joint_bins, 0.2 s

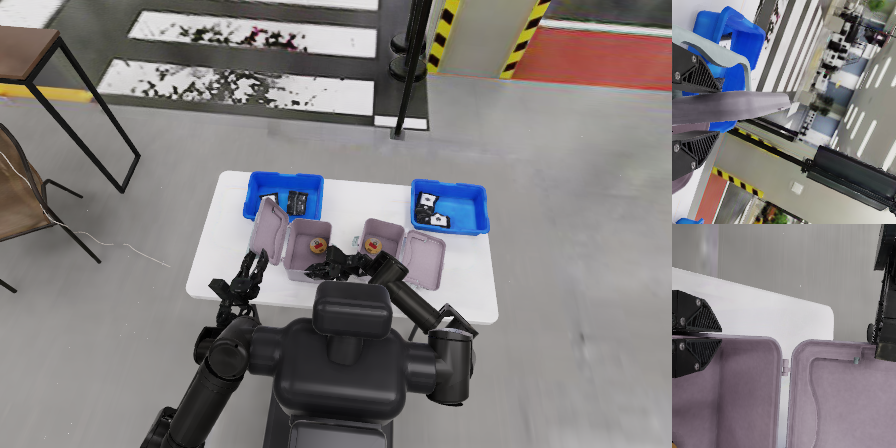R joints -24 -23 51 -107 -4 35 45, 348 132 114, 2 82 -57, 100 0 3, 6. L joints 51 24 10 -129 46 -12 -5, 360 299 224, 99 -14 -6, -11 -91 39, 35. Camera -131 18 1343, 49 3 -87, 9 -100 2

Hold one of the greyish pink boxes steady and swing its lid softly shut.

128 128 128 128 128 128 128 0 130 131 124 117 95 132 143 81
